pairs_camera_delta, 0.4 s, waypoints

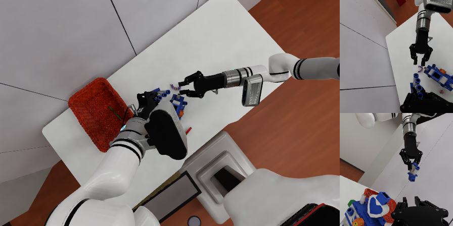R 43 -82 551, -98 19 -3, -14 -82 -56, 23. L -41 -41 462, 18 -54 82, 37 81 45, 12. Camera 825, 0 -9 -100

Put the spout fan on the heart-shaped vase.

R: position x=+21 y=-12 z=+55 rotation rx=+0.1 ry=+8.0 rz=+3.3 grip=+1 | L: position x=+11 y=+5 z=+9 rotation rx=-3.8 ry=+5.6 rz=-9.3 grip=-12
